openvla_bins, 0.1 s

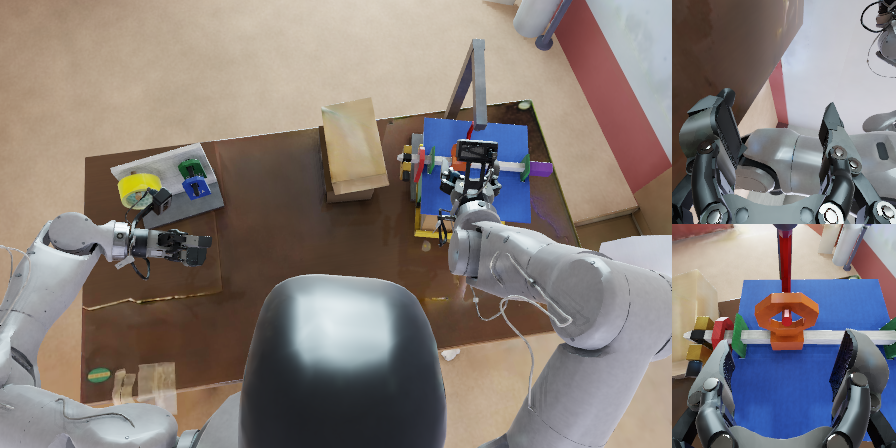R 263 -121 1052, 7 -71 70, 100 7 -2, 87. L -270 48 1082, 94 8 33, 34 -33 -88, 67. Camera 1224, 1 -35 -93

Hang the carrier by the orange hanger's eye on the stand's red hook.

127 135 122 128 128 128 187 128 128 128 128 128 128 145
